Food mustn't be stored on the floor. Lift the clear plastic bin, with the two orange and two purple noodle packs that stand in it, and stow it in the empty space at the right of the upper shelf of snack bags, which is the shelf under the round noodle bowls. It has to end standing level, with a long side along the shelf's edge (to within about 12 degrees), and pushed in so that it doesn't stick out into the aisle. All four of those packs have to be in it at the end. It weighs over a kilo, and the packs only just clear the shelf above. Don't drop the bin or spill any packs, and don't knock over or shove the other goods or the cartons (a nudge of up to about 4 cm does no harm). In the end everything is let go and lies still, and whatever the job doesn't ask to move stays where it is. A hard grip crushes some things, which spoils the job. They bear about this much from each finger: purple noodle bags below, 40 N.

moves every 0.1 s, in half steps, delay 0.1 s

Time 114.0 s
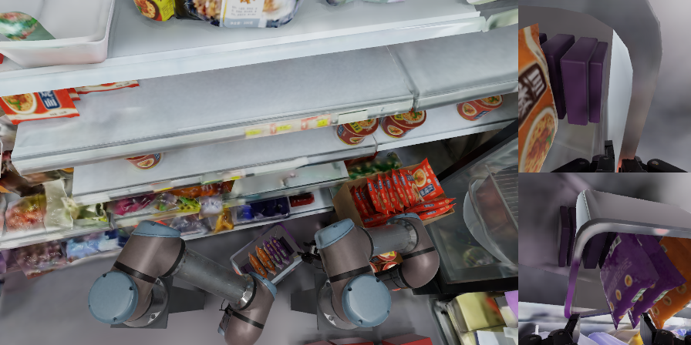C566 R564911318431565531441473424065 L484939283468582548423508436005

R496506496 L513500473502492500495
R496504496500498500500 L511500475500494500495
R498504496 L511500481
R498504498 L511500483500496498495
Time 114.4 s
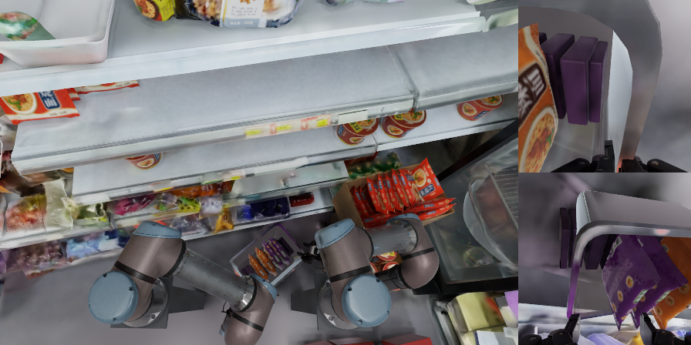C566 R564912318431565531441473424065 L485940281467581548425508434005

R498502498 L511500483
R496502498 L511500485500496498495
R496502498 L511500485
R496500498 L511500485500496498495
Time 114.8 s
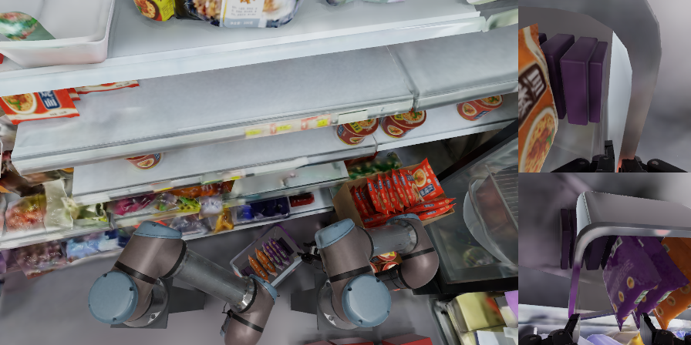C566 R564912317431565530442473423065 L486940279466581547426509433005

L511500486
R498500500 L511500486500496498495
L511500486
L509500486
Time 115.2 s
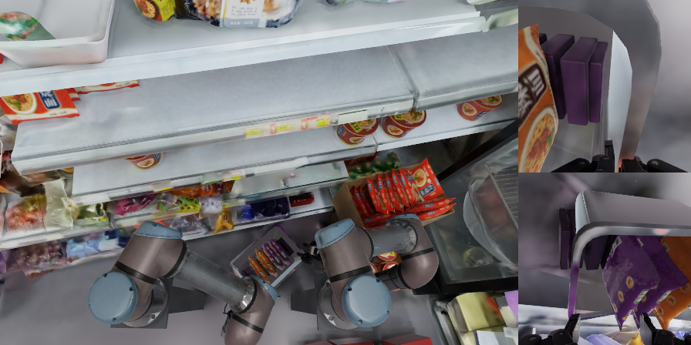C566 R564913317430565530442473423065 L487940278466582547428509432005

L509500488500496500495
L509500488
L509500488
R502500500 L509500488502496500495
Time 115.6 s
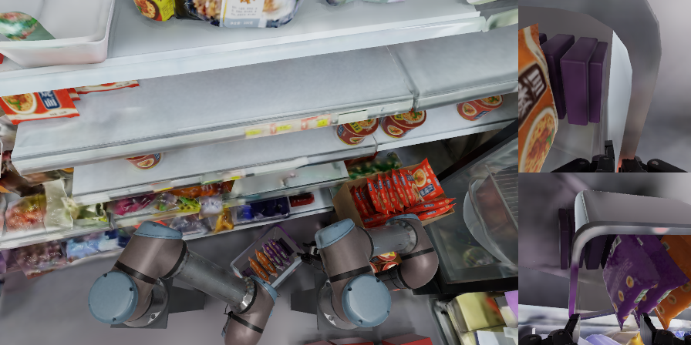C566 R564913317430565530442473423065 L487940277466582546428509431005

L509500488
R502502500 L507500488
L506500490
L504500492
